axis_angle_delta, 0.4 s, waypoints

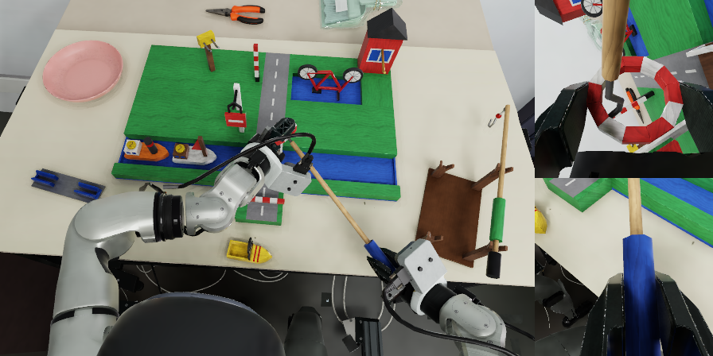R 213 -208 92, 62 57 -54, 68 -74 0, 18. L 408 -31 136, 83 -35 -44, -29 41 -87, 62. Camera 79 -37 660, 42 4 -91, 9 -100 0

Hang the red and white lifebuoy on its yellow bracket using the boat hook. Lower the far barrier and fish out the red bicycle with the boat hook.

right position: 0.1 0.0 0.8; rotation: 0.12 -0.99 -0.10 1.0; gripper: 0.0
left position: 0.0 0.0 0.0; rotation: 0.26 -0.89 0.38 0.1; gripper: 2.1
